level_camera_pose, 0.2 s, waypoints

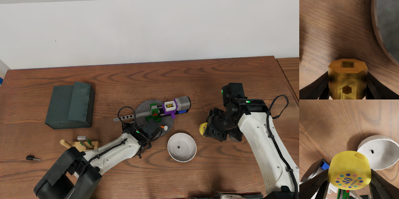R 224 658 231, -20 97 12, -35 4 -94, 53. L -63 792 203, -11 97 23, 92 1 40, 44. Camera 819, -1 88 48, 100 1 0
R556665308480597512465504406053 L484698301489597523592501540044

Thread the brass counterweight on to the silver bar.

R556665308480597512465504406043 L485694301489597523592501540032
